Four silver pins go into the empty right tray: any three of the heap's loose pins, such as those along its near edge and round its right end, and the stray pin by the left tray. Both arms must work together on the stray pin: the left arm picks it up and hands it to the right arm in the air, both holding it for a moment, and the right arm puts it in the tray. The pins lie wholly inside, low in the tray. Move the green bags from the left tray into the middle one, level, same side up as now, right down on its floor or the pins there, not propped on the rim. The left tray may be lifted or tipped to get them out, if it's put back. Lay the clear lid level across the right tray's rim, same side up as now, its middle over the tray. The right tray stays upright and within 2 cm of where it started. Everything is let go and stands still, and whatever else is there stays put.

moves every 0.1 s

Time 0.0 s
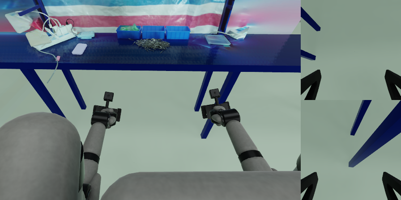C546 R588656382514564575597477502089e579604264 L446660379486567573598521499089e458604263

R500493500e500493500 L500493500e500493500
R500487499e500486499 L498488498e500487499
R500482499e500481499 L498483498e500481499
R500480499e500479500 L499480499e500479499
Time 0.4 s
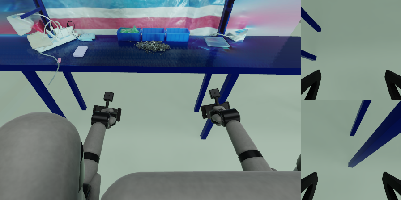C546 R587654387513564575597477502089e578602269 L445658384486567573598521499089e457602268

R500479500e500479500 L499480499e499479499
R500478500e500479500 L499480498e499479499
R499479500e500479500 L499480498e500479499
R499479500e500478500 L499479499e500478499
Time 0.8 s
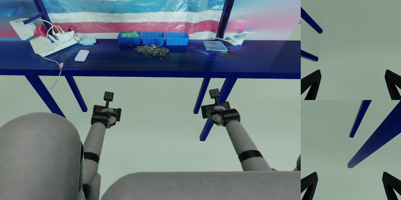C546 R586656385513564576597477503089e578604267 L444660380485567573598521500089e457605264

R500479500e500478500 L499479499e500478500
R500479500e500479500 L499480499e500479499
R500479499e500479499 L499481499e500479499
R500479499e500479499 L499481499e500479499
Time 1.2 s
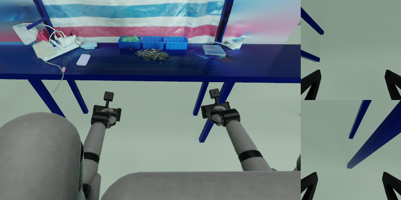C545 R587653389514564575597477502089e577601271 L444656386486567573598521499089e456601270

R500479500e500478500 L499480498e500478499
R500478500e500478500 L499481498e499478499
R500478500e500479500 L499480498e499478499
R500479500e500479500 L499480498e500479499
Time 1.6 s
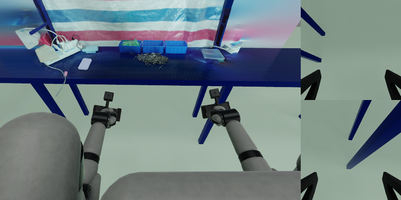C546 R589659386513564575597477503089e580606268 L446662383486567573598521500089e459607267

R500479500e500479500 L499480499e500479499
R500479499e500479499 L499480499e500479499
R500479499e500479499 L499480498e500479499
R500478500e500478500 L499480498e500478499
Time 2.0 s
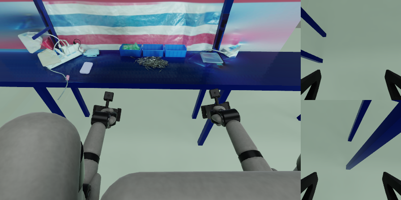C545 R587654385515564575597477501089e576602267 L445657384487567573598521498089e455602267

R499478500e500478500 L499480499e500478499
R499478500e500478500 L499480499e500478499
R500479500e500479500 L498480499e500479499
R499479500e499479500 L498480498e500479499
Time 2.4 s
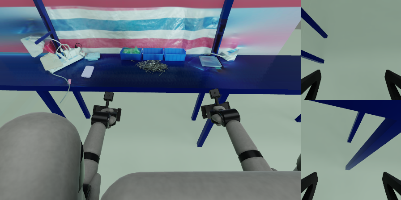C545 R586653390513564576597477503089e577601272 L443656386486567573598521500089e456601270

R500479500e499479500 L500481498e500479499
R500479499e500478500 L499480498e499478499
R499479500e500478500 L498480498e499478499
R500478500e500478500 L498480499e500479499
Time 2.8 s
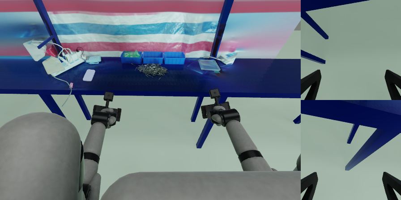C545 R586654386513564575597477503089e577602268 L444657383486567573598521500089e456602267

R500479500e500479500 L499480499e500479500
R500479500e500479500 L500480498e500479499
R500478500e500479500 L499481498e500479499
R500479499e500479499 L499480499e500479499
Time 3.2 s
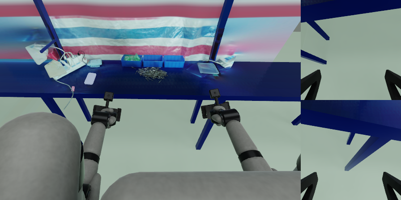C546 R584658388513564575597477502089e574606270 L441661385486567573598521499089e453606269

R500482499e500482500 L499483499e500482500
R499489500e500489500 L499490498e500489499
R500496500e499493500 L499497498e500494499
Re499495500 L498502497e501495500
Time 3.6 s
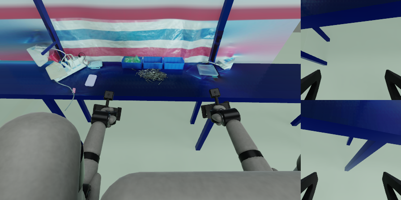C546 R588656386513565575597477502089e579604268 L446659383486567573598521499089e458604267

Re499496500 L498502498e500496500
R500497501e500498500 Le500498500
L499501499
hold
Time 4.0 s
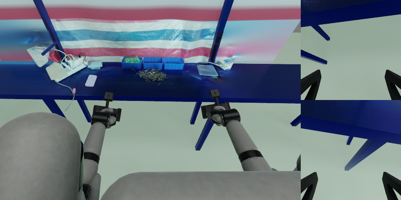C545 R586655385515565575597477500089e575603267 L444659385488567573598521497089e453603268

hold
hold
hold
R489494493498492499460 L500492492498507501460
R478488487496485498460 L501485484495515501460
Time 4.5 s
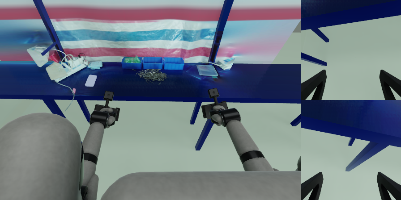C545 R583653384510565576597476508064e577602266 L444655384492568573597521491064e450602267

R475487483495482497460 L498483479494517502460
R478490482494482497469 L499488476493517502461
R477490481493482497484 L502490475492518501476
R477488482494482497500 L500488477492518502493
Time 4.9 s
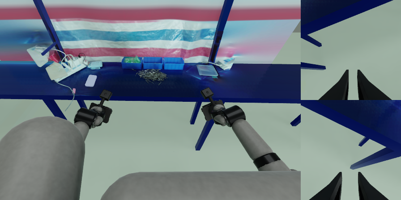C545 R572648377493570571590474534022e587599261 L444648376509573568591522465012e436597260

R476487483494482497500 L499486477493518502500
R476485484495482497500 L499486477493517502500
R476482486495482497500 L499487477493517502500
R477484485494482497500 L497484479493517502500
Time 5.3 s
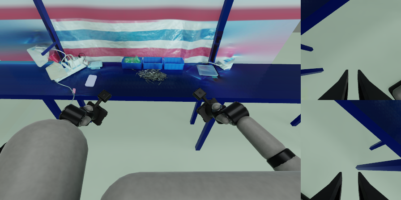C545 R560643371478576562577475559022e596592261 L445643367523579556579519441013e423587256

R477484485495482497500 L498483479494517502500
R477483485495482497500 L499483479494518502500
R478484485495482497500 L500485478493518501500
R479482487496482496500 L499484478493517502500
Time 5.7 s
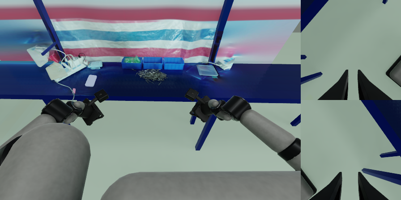C545 R550638364466581548558478578022e603583265 L444636360533584543561515422013e414575254

R479482487496482496500 L500483478494517502500
R476481487496481497500 L501484478494518501500
R477481488497482497500 L501486477493518502500
R477481488497482497500 L501487476493518502500
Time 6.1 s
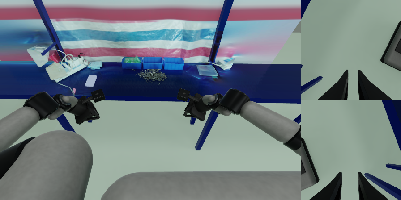C545 R539632357458585532534483592022e606575271 L444628352540588527539511409013e408564253

R477481488496481497500 L502485477493518501500
R477481488496482497500 L501487476493517502500
R478481489497483497500 L502488476493517502500
R477483488496482497500 L503489475492518501500
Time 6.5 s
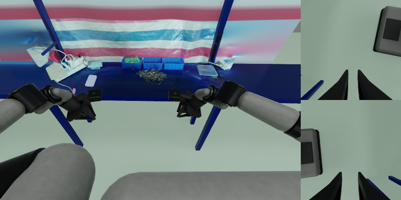C545 R529626351455588514508488599022e606568277 L444621344542590510514504401013e406558251

R474482487496481497500 L502495483494511500500
R475481489496482497500 L499500494498503500500
R476483489497484498500 L500502497
R481486492498486498500 L500500498
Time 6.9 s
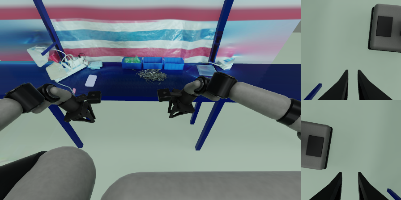C545 R519620345457590498483494598022e603563283 L444621341542590505508501400013e406558251

R484489492497488498500
R491492497498494499500
R492493498499495500500
R493495495499494499500
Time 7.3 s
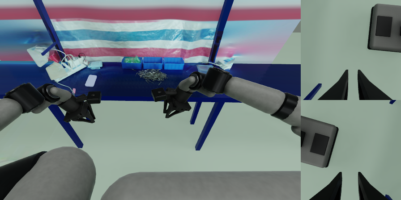C545 R515618343458590491473498596022e600562286 L444621341542590504508501400013e406558251

R492494495499494499500
R492494497499495499500
R494495498499496499500
R494495497499496499500
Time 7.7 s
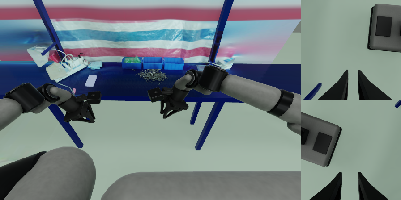C545 R513616342460591486466499594022e599561288 L444621341542590504508501400013e406558251

R494495497499496499500
R495496498499496499500
R497497499
hold
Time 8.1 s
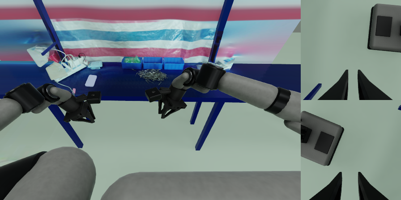C545 R511615341461591484463500593022e597560289 L444621341542590504508501400013e406558251

hold
hold
B505500500
B510500499
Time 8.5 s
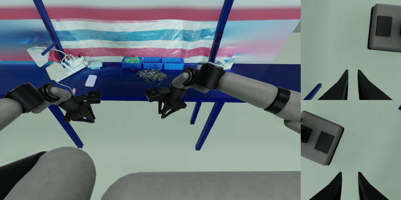C545 R511615341461591484463501593022e597560290 L444621341542590504508501400013e406558251

B515500498
B518501497
B519501497
B519501496
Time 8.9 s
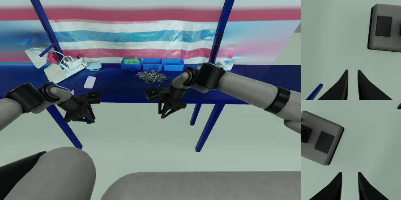C545 R512611343462591482459501591022e600556294 L445617340542590505511501401013e410554249

B519501497
B518501497
B518502497
B518502496
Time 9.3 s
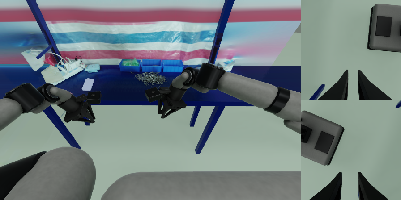C545 R511613340462591483461501592022e599559290 L444619338542590505510501400013e408557248

B519502496
B519502497
B519502497
B519502497
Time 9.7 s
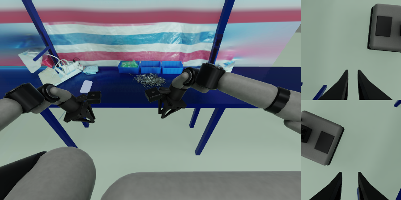C546 R512621339462591483461501592022e599566290 L445626338542590505510501401013e409564247

B519502497
B519502496
B519502496
B518502496
